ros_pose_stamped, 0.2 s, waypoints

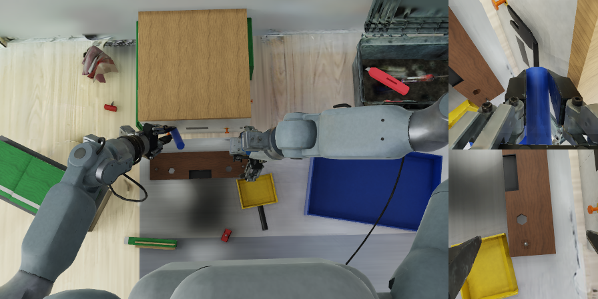R 329 -15 125, 1 39 -92, 100 -3 -1, 99. L 401 160 156, 39 -52 -76, 82 -17 54, 20. Camera 133 31 1330, 18 -1 -98, -3 -100 0
right_pose: {position: {x: 0.3289, y: -0.0153, z: 0.1250}, orientation: {x: -0.703, y: -0.682, z: -0.142, w: 0.142}}
right_gripper: {position: 0.0986}
left_pose: {position: {x: 0.4009, y: 0.1597, z: 0.1558}, orientation: {x: 0.764, y: 0.544, z: 0.010, w: 0.347}}
left_gripper: {position: 0.0198}

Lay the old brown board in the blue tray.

right_pose: {position: {x: 0.3319, y: 0.0135, z: 0.1131}, orientation: {x: -0.700, y: -0.684, z: -0.145, w: 0.145}}
right_gripper: {position: 0.0996}
left_pose: {position: {x: 0.4009, y: 0.1593, z: 0.1560}, orientation: {x: 0.764, y: 0.544, z: 0.010, w: 0.347}}
left_gripper: {position: 0.0000}
